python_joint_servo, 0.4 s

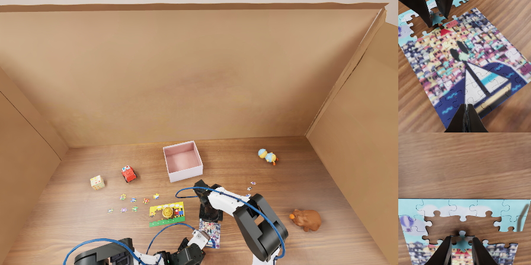R joints 32 104 58 -45 0 42, 249 -93 20, -2 -1 -100, -18 -98 1, 18. L joints -72 95 20 28 -20 -18, 151 -41 16, 51 -51 -69, -71 -70 -1, 2. Camera -47 -32 909, 70 -3 -72, -6 -100 -1
right.servo_j([0.562, 1.818, 1.015, -0.788, -0.007, 0.732])
right.gripper.move(0.018)
left.servo_j([-1.259, 1.650, 0.346, 0.485, -0.341, -0.321])
left.gripper.move(0.002)

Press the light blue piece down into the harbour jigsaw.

right.servo_j([0.562, 1.806, 1.013, -0.786, -0.007, 0.732])
right.gripper.move(0.025)
left.servo_j([-1.260, 1.654, 0.345, 0.466, -0.342, -0.325])
left.gripper.move(0.003)
